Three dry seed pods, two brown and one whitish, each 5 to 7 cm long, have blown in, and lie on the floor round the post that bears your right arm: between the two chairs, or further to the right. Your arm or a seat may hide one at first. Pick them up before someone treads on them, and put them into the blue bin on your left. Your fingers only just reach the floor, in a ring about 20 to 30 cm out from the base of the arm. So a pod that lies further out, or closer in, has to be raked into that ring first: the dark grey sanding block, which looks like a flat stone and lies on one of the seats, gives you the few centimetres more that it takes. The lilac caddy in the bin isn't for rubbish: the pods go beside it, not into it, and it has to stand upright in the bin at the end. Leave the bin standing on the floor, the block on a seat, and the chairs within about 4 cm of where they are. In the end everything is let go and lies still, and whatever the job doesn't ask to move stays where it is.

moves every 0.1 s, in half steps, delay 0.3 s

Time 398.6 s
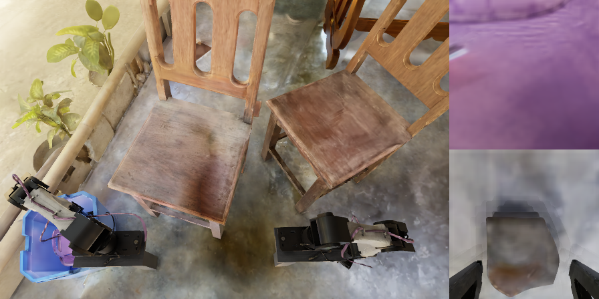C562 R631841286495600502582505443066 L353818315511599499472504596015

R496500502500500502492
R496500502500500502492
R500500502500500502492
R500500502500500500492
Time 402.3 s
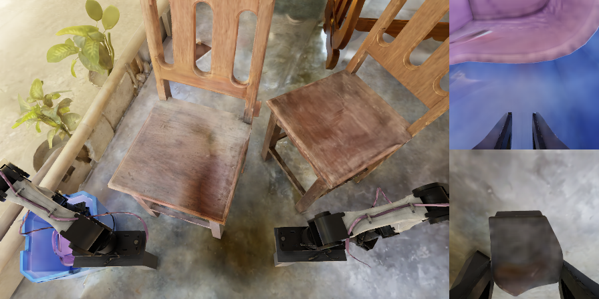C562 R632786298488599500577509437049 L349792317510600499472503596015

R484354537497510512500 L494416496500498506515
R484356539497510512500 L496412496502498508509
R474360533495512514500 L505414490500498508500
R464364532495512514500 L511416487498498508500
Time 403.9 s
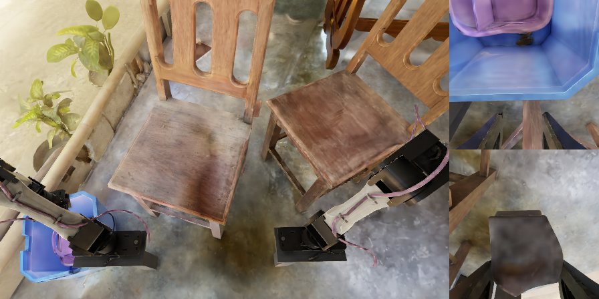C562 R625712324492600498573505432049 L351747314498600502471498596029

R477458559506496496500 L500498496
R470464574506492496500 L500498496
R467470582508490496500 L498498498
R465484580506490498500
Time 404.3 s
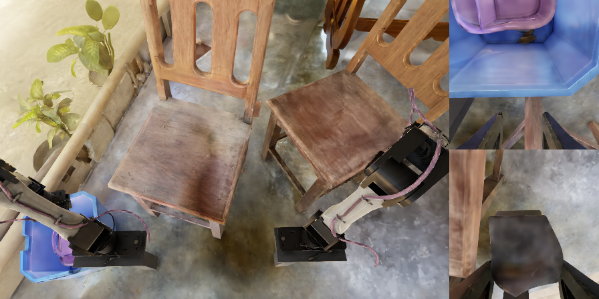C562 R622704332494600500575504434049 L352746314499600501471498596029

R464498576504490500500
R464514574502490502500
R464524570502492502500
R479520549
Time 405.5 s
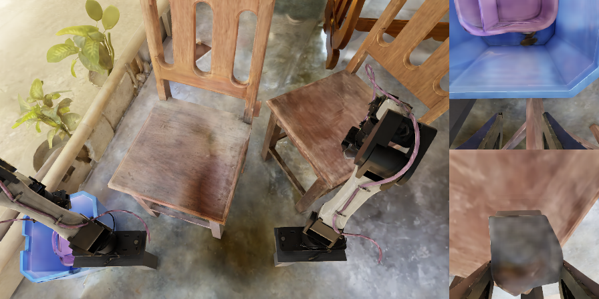C562 R609706355497600501584504446049 L352746313498600500471499596029

R496530504502500502500
R496530504500500504500
R496530504
R496526502
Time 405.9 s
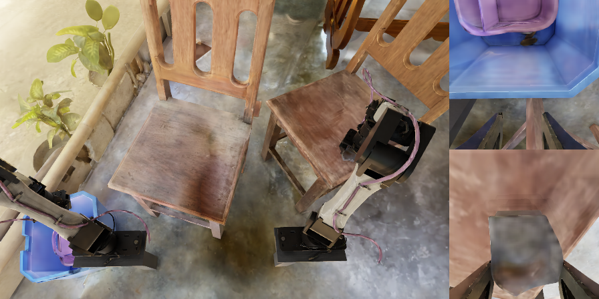C562 R609710355496600501584504446049 L352746313498600500471499596029

R496520504
R498516506
R498514506
R496514504
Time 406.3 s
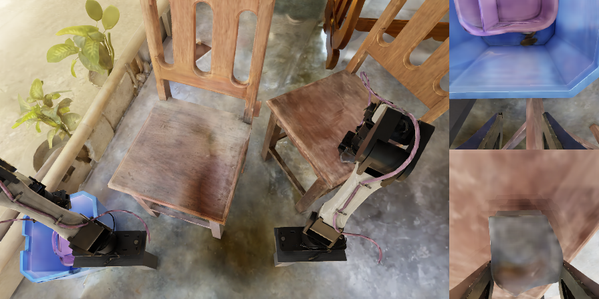C562 R609713354496600500584504446049 L352746313498600500471499596029

R496514504
R496512504
R498506504
hold
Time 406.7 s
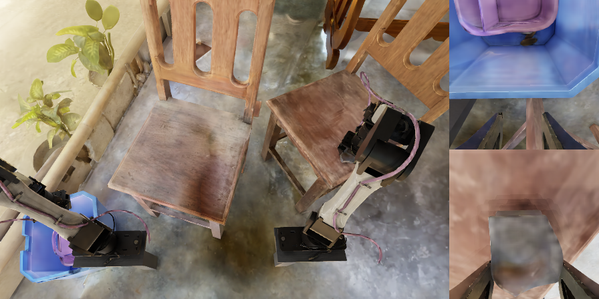C562 R609713355496600501584504446049 L352746313497600500471499596029

hold
hold
hold
hold
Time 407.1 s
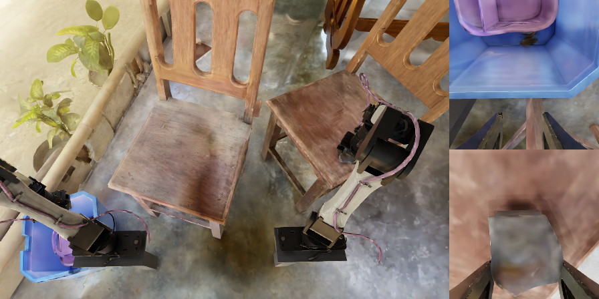C562 R608714355495600501584505446049 L352746313497600500471499596029

R500500498498500500524
R500500498500500500524
R500500498500500500515
hold
hold
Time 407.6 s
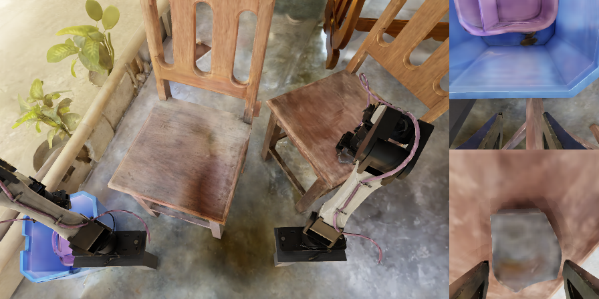C562 R608714355495600501584505446064 L352746313497600500471499596029

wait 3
R502484500
R502468500
R500444500
R502422502
R502396502
R496382494
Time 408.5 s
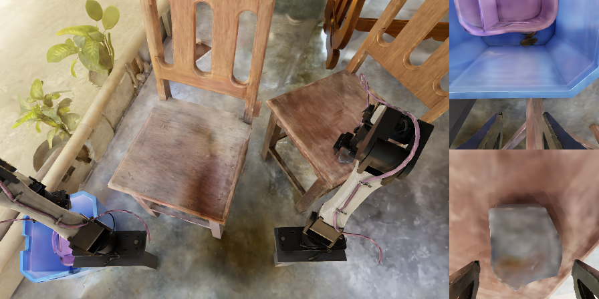C562 R608714354494600499584505446072 L352746313497600500471499596029

R489370479
R482362469
R483398473
R487436479
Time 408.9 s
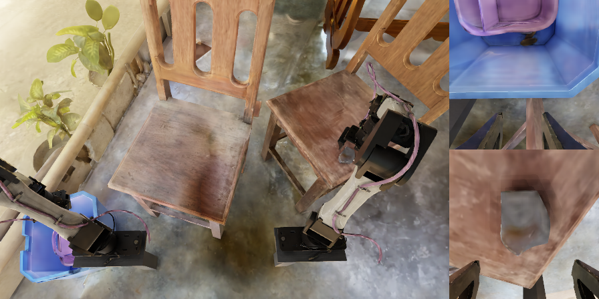C562 R608700354495600502584505446072 L352746313497600500471499596029

R491472483
R494484492
R500484498
R502484500
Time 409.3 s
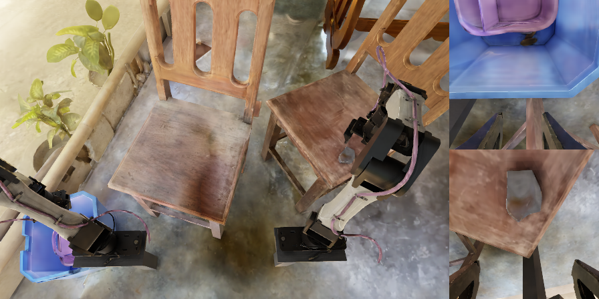C562 R606689352495600502584505446072 L352746313497600500471499596029

R502484502
R504486504
R502490502
R502492502
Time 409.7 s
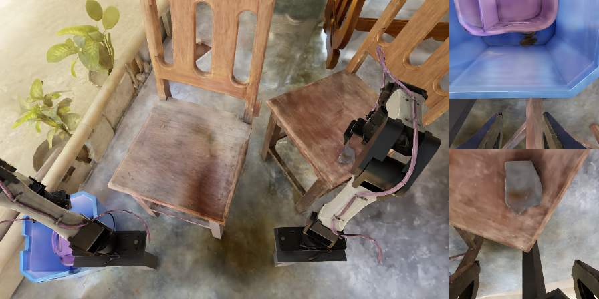C562 R605688351494600500584505446072 L352746313497600500471499596029

R502494500
hold
hold
hold
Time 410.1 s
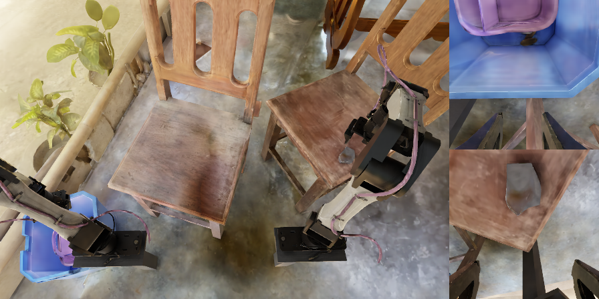C562 R606687351494600501584505446072 L352746313497600500471499596029

hold
hold
hold
hold
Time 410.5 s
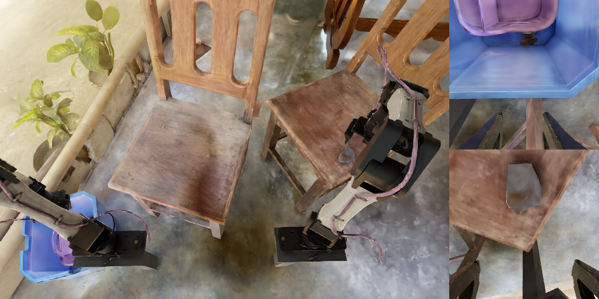C562 R606687351494600501584505446072 L352746313497600500471499596029

hold
hold
hold
hold
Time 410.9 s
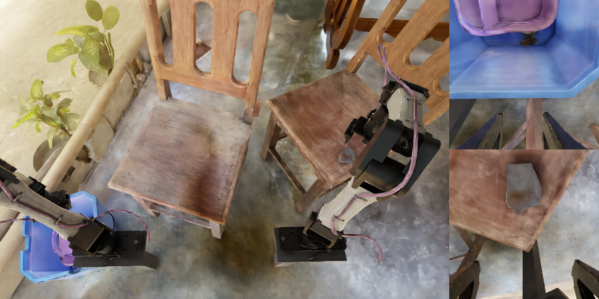C562 R606687351494600501584505446072 L352746313497600500471499596029

hold
hold
hold
hold
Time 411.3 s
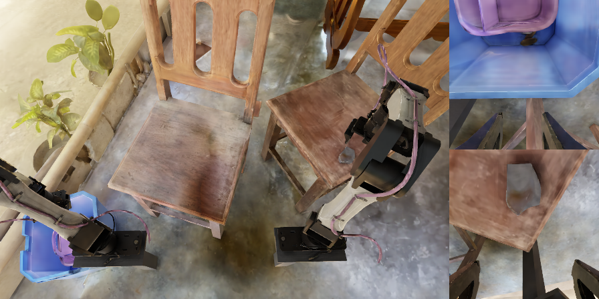C562 R606687351494600501584505446072 L352746313497600500471499596029

done
